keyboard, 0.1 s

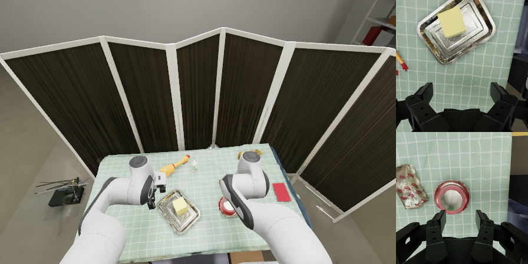R 218 905 429, 2 100 0, 4 -1 -100, 46. L -234 896 402, -1 100 0, 18 0 -98, 85. Camera 1161, 0 71 70, 100 0 0

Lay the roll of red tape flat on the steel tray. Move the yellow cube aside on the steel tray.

R> a1 f6 w4 L> d6 f5 w3 q1
